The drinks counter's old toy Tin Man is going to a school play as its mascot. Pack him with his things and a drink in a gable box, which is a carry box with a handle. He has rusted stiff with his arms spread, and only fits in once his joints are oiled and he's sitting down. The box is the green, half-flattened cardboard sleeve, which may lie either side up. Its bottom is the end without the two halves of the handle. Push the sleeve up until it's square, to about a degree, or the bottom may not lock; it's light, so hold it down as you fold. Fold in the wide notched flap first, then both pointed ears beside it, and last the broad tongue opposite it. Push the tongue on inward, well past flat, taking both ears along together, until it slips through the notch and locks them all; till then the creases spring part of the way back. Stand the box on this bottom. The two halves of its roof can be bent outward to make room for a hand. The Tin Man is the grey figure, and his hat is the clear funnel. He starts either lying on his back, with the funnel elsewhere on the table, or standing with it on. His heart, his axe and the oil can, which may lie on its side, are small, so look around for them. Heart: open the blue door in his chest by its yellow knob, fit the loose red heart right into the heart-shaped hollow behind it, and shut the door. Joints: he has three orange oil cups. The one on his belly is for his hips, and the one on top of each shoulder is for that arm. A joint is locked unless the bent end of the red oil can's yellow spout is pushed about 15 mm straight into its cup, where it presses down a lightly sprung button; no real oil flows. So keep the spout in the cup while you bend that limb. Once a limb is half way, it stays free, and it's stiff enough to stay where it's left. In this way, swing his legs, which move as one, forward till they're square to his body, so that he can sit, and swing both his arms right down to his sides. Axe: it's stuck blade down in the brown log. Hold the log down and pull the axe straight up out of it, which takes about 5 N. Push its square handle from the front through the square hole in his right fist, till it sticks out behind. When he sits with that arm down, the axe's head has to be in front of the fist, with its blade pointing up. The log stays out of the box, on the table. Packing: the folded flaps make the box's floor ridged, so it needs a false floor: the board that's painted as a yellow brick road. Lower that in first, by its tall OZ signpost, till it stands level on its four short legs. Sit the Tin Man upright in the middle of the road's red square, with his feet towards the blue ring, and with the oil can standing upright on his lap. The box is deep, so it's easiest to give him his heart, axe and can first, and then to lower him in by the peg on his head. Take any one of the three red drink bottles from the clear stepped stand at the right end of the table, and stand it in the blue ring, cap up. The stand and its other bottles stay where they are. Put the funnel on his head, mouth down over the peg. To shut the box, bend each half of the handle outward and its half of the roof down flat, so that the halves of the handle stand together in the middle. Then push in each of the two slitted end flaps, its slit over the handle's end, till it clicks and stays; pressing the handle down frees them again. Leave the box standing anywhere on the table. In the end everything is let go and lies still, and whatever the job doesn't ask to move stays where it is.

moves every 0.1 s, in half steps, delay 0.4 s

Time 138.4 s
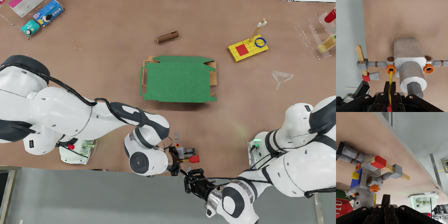C575 R516746242436559549439500421000e611614265 L515744254543590504492499600006e405615288

L507498499
L507498499
L507498499
L507498499
L507498499
L507498499
L506500501
L504500502
hold
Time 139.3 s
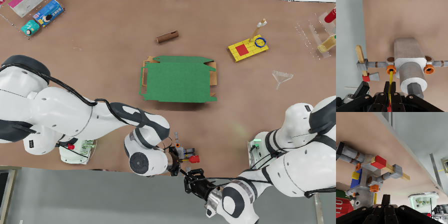C575 R516746242436559549439500421000e611614265 L515744253543590505492499600006e405616288

hold
hold
L500504504
L501508503
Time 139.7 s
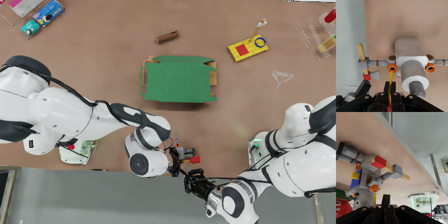C575 R516746242436559549439500421000e611614265 L516744253544590505491499600006e405616288

L502512501
L502514501
L500514500
L500514500
L501512498
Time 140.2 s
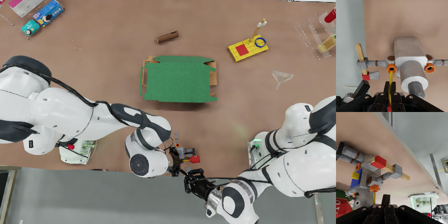C575 R516746242436559549439500421000e611614265 L516745253543590506491498600006e406616288

L503512499
L503512499
L501514498
L501516498
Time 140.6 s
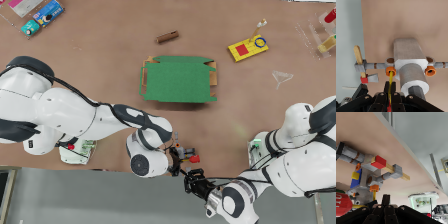C575 R516746242436559549439500421000e611614265 L516747254543590506490498600006e408617288

L501516498
L501512498
L501508498
L499504497
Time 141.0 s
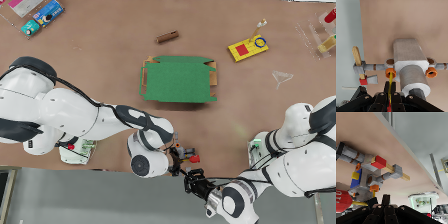C575 R516746242436559549439500421000e611614265 L516748254543590507490497599006e409617288

L499504497
L499504497
hold
hold
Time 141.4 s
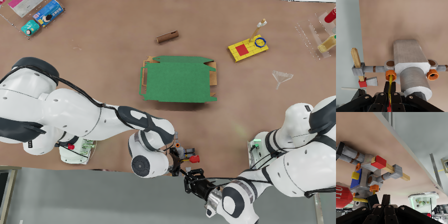C575 R516746242436559549439500421000e611614265 L516749254543590507490497599006e410618288

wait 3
R497514503
R495528507500496500500
R492540508500494500500
R487548510500492500500
R490546507500494500500
R492542503
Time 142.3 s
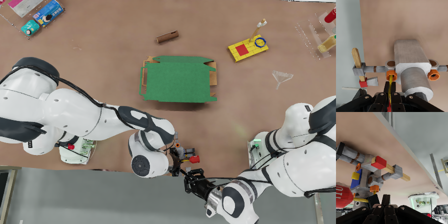C575 R516746242436559549439500421000e610615265 L516749253543590506491498600006e410618288

R492536499
R490532498
R488532503
R486534507
